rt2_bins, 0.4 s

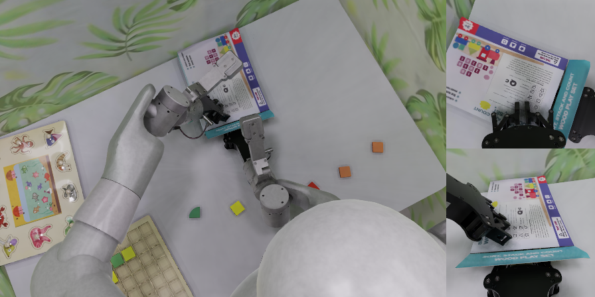R 428 -91 21, 91 -10 -41, -11 -99 -1, 23. L 476 -65 51, 17 -49 -85, -95 -32 -1, 9. Camera 120 92 1124, 23 -11 -97, -44 -90 0

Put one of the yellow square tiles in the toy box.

0 131 128 128 126 126 128 210 128 128 128 128 128 128 220
